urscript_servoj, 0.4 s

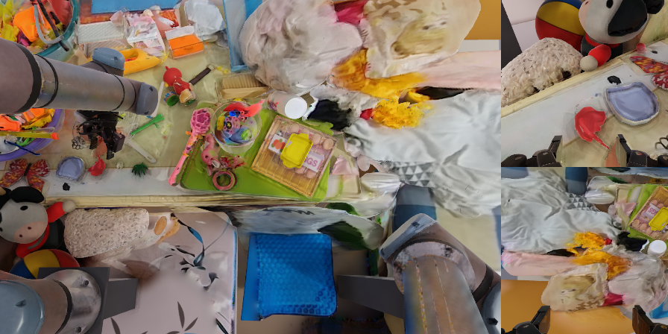R joints 45 -127 110 -95 -71 -41, 376 -478 634, 49 -2 -87, -1 100 -2, 87. L joints 73 -46 108 -113 -81 12, 426 474 61, -55 33 -77, 52 86 0, 61. Camera 80 4 958, 31 0 -95, 0 -100 0
servoj([0.7928, -2.2141, 1.9126, -1.6565, -1.2308, -0.7205]) # right
rq_move(2) # right
servoj([1.2741, -0.7953, 1.8769, -1.9652, -1.4080, 0.2012]) # left
rq_move(79) # left

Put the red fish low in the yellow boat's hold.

rq_move(0) # right
servoj([1.2886, -0.7683, 1.9054, -2.0181, -1.3993, 0.2122]) # left
